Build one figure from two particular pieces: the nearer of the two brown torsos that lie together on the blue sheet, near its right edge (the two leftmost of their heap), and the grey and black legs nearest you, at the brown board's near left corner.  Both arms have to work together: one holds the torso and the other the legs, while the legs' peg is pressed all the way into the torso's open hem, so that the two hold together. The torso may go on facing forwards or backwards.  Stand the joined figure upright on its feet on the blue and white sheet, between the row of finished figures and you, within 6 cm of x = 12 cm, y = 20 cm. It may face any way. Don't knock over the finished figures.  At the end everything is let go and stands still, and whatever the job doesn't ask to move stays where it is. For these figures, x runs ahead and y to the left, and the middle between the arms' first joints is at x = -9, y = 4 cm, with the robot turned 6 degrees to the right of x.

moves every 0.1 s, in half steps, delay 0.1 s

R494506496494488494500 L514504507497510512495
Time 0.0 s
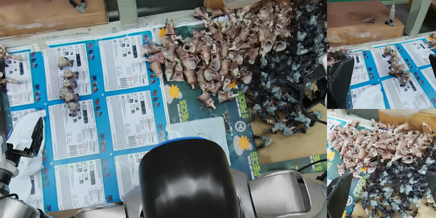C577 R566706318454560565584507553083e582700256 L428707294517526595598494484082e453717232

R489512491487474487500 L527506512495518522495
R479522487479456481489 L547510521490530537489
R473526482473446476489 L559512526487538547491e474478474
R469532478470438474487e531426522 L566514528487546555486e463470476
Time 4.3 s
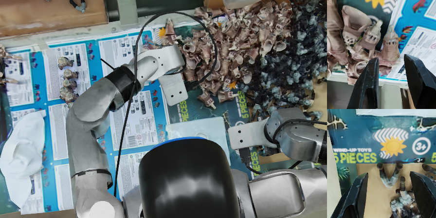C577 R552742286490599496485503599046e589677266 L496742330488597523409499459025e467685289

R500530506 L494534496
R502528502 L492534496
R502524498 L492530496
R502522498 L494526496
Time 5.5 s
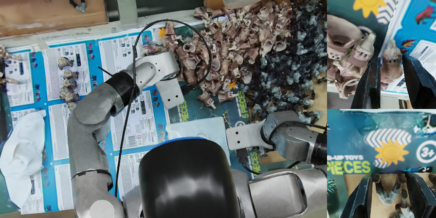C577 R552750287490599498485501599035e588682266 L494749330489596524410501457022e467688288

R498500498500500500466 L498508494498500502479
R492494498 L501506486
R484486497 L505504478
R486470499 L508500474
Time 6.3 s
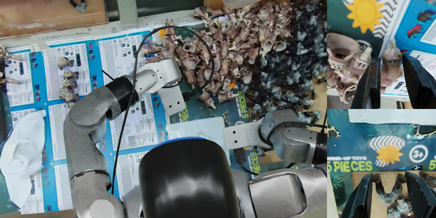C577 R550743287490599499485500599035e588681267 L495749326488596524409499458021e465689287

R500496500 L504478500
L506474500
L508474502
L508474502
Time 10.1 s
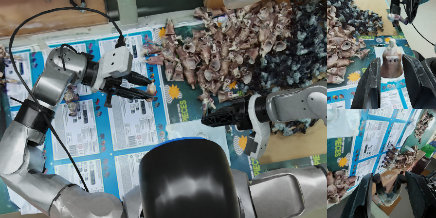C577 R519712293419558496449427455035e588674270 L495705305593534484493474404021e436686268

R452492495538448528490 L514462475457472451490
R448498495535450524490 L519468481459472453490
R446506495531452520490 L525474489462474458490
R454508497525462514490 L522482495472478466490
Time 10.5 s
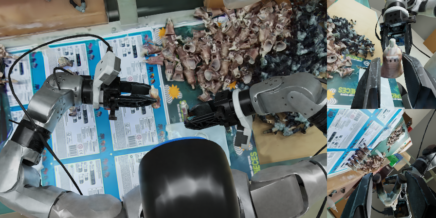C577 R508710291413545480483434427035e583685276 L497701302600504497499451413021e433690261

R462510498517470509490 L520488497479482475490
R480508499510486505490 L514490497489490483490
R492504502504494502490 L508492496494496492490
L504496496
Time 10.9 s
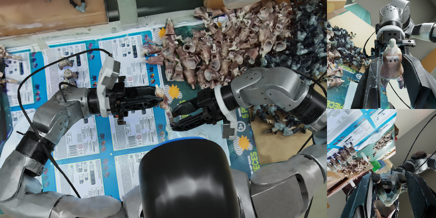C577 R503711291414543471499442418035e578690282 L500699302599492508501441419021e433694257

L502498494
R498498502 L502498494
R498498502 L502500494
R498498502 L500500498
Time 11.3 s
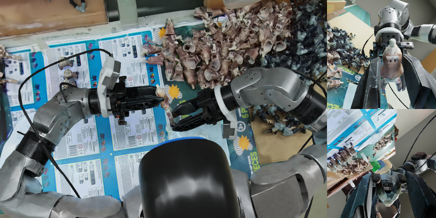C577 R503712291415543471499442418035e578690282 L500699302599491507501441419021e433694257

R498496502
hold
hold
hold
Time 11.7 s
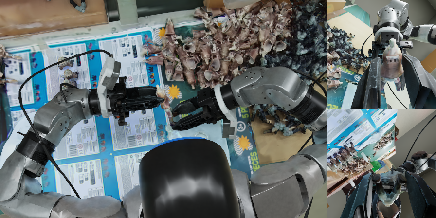C577 R503711291414543471499442418035e578690282 L500699301599491508501441419021e433694257

hold
R496496502496500504490
R494492504492502508490
R491488509492502506490
R491482511
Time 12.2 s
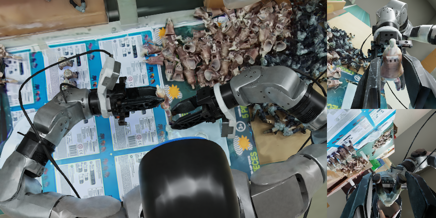C577 R502710292413540470500440420035e577690282 L500699301599491507501441419021e433694257

R493486510
R496490506
R504492506e506480506
R509490509e510474503
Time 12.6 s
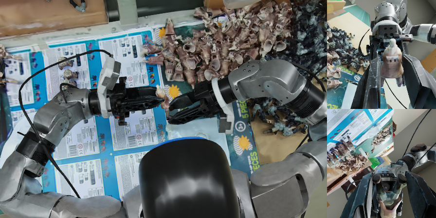C577 R501708293413539470500439420035e576689284 L500699301599491507501441419021e433694257

R508490506
R504492506
R502492508 L500504500
R499490510 L500504498
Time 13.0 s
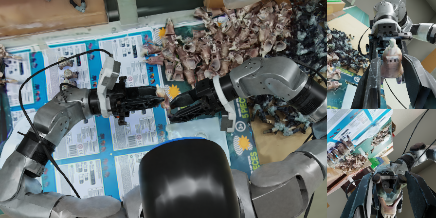C577 R501707294413539469501439421035e577686285 L500698301599490508500441419021e433694257

R497488512 L500506498
R493484514 L500506498
R493486514500500502490 L500506498
R493488514500498504490 L500504498
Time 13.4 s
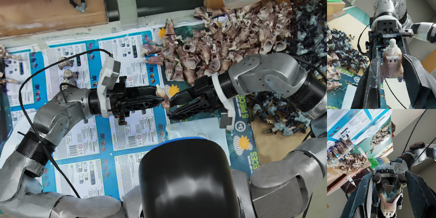C577 R501705295414539468501438421035e576686286 L500698301599490508500441419021e433694257

R493488512
R493488514502498506490
R493486514502500506490
R493484514502500508490
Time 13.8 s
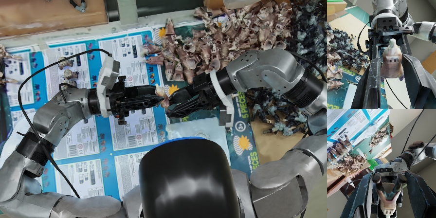C577 R500705296414538465503436423035e575685288 L500698302599491509502441419021e433694257

R493482512506502506490e500484506 L502500496
R493484512508504504490e504482504 L502500496
R493484512506504504490 L502500496
R493484512506504506490 L502500496
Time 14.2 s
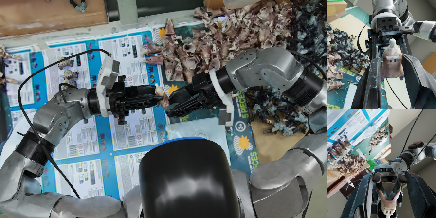C577 R500705296415539465502436423035e574684288 L500698302599491509502441419021e433694257

R495484512506502506490
R495486510506502506490
R495488510504502504490
R496488508
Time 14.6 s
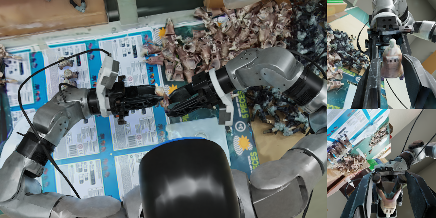C577 R500705296414538465503437423035e575684289 L500698302599490509501442419021e433694257

R496490506 L502502496
R498492504 L502504496
R498494504 L502504496
R498494504 L502504494
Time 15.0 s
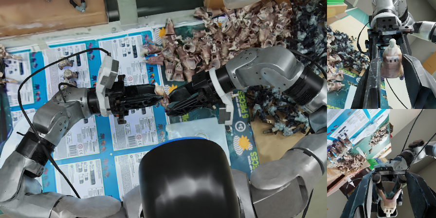C577 R500704296414538466503437423035e575684289 L500698302599490509502442418021e433694257

R498494504 L502504494
R498494506 L502504494
R498494504 L502504496
R498494504 L502504496
R498494504 L502504494
R498494504 L502504494
R498494504 L502504494
R498494504502502502514 L502504496
R498494504502502502514 L502504496
R498496504502500502511 L502504496
R509524485493496490500 L497492512506494498490
R509524487493496490500 L495492512506494498490
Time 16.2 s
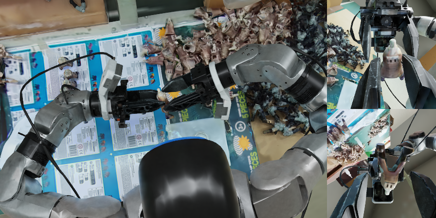C577 R498701298412535469504440420047e574683289 L501699300599491506499439421021e433694257

R506518492496498494500 L495494510
R504512494 L498496506
R508502500 L482506499504490506490
R514496503 L466516492505482510490
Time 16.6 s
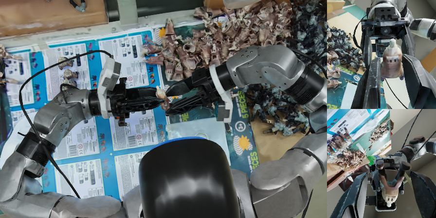C577 R499703298413537467503438421047e575683289 L500699301599491508501441419021e433693255

R525490510 L451526481511468521490
R531486514 L445530481518458529490
R535484516 L441530478524450536490
R535484516 L443526483528446538490
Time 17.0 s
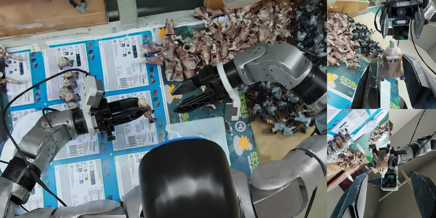C577 R503701298413537467504438422047e577681287 L490706298595505530528445421021e429687243

R529486516 L443526485530442540490
R523486515 L443524487532442540490
R513490511e506480496 L439532484532442540490e507474456
R508494508e506482496 L433540480532444542490e511506451
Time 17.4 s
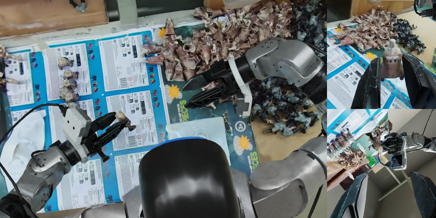C577 R508699300413537467504438422047e578679286 L477715295573522564568466435021e428677231

R502496504 L427552476529444544490
R500496500 L421562473527444546490
R500494502 L436570470520454537490
R500494502 L450578469510464533490
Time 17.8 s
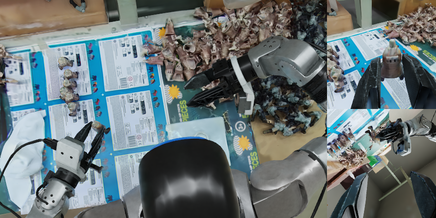C577 R509700301413537467503438422047e579677286 L463723292537522590593496463021e432682221

R500496502 L476570472503482520490
R500496502 L493560478497494512490
L505540482496502504490
L511526483494504502490
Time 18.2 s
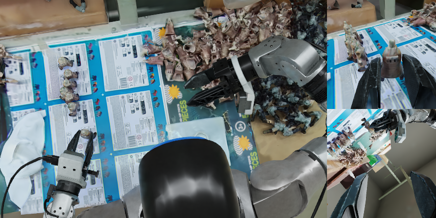C577 R509699301413537467503438422047e579677286 L456733290521520596597509477021e437692216

L513516485494504500490
L515512485494504498490
L513512487494504498490
L513512487494504498490
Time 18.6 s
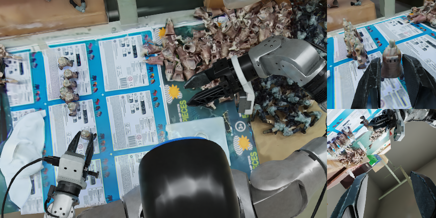C577 R509699301413537467503438422047e579676286 L456734290522521595597509476021e438693216

L511508491
L506506492
L504504494
hold
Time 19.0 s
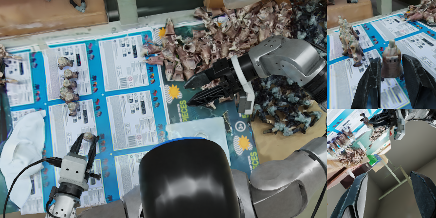C577 R509699301413537467503438422047e579676286 L458735289523522595596509475021e438693216

hold
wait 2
L500512500502500500509
L500524500506500502500
L500528498506500502500
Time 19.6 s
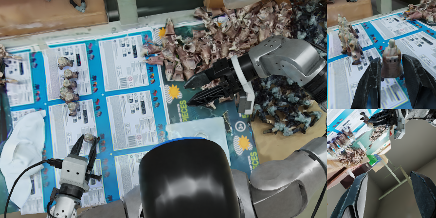C577 R509699301413537467503438422047e579676286 L458737288523521595596508475022e439695215

L498524498506502504500
L498520498
L498516500
L500508500
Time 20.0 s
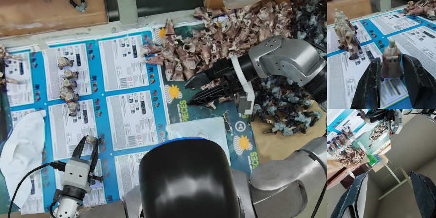C577 R509699301413537467503438422047e579676286 L458741288523519595596510475022e441699215

hold
hold
hold
L500500502500500500516
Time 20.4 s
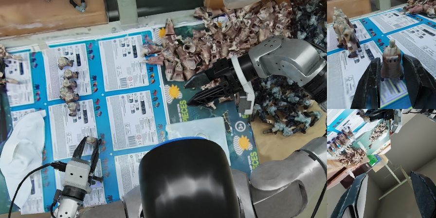C577 R509699301413537467503438422047e579676286 L458741288523519595596510474022e442699216

L498500500500500500516
L498500500500500500509
hold
hold
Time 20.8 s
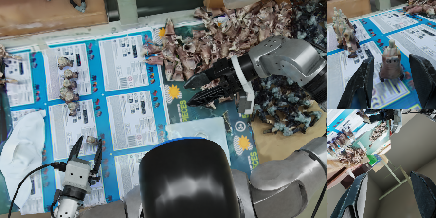C577 R509699301413537467503438422047e579676286 L458741288523519595596510474037e442699215

hold
L497494488
L494488474
L490476463500498500508
L488466463502498500508
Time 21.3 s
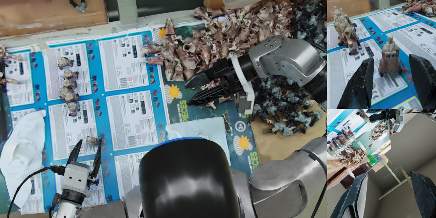C577 R509699301413537467503438422047e579676286 L457741285523520595596510474039e441697214

L490458461504500500507
L490452459
L493466476
L498480492
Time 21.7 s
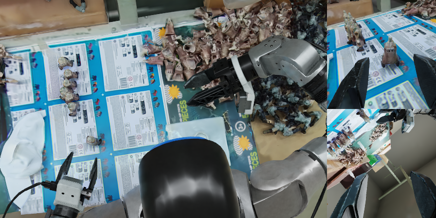C577 R509699301413537467503438422047e579676286 L455734277523520595596510475047e440690211

L500492502
hold
hold
hold
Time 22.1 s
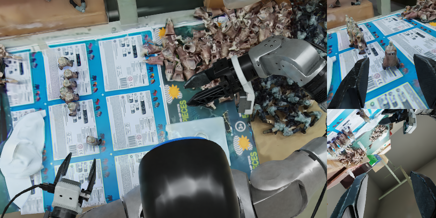C577 R509699301413537467503438422047e579676286 L455733277523519595596511475047e440689210

hold
hold
hold
hold
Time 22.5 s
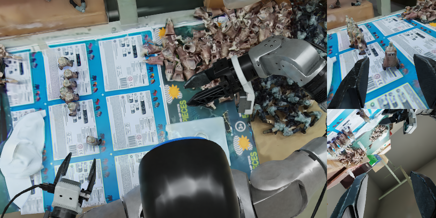C577 R509699301413537467503438422047e579676286 L455733277523519596596511475047e440689210

hold
hold
hold
hold
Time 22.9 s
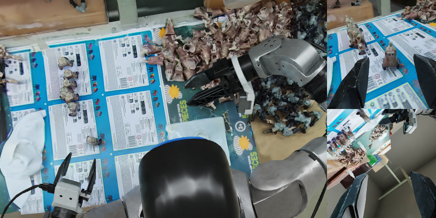C577 R509699301413537467503438422047e579676286 L455733277523519596596511475047e440689210

hold
hold
